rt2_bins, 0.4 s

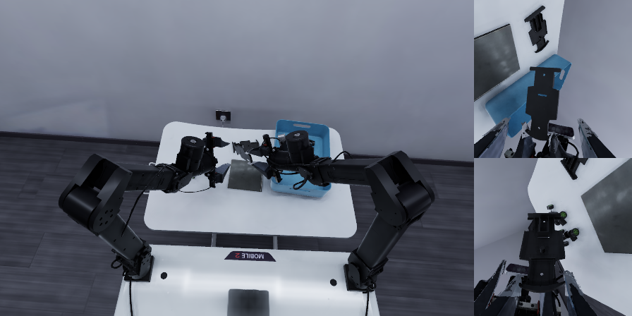R 339 -4 156, 39 77 -50, -43 -32 -84, 43. L 345 78 158, 64 -58 -51, 65 6 75, 64. Camera -169 36 938, 54 1 -84, 4 -100 1

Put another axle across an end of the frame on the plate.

0 122 133 113 79 96 131 166 130 144 118 163 173 128 69
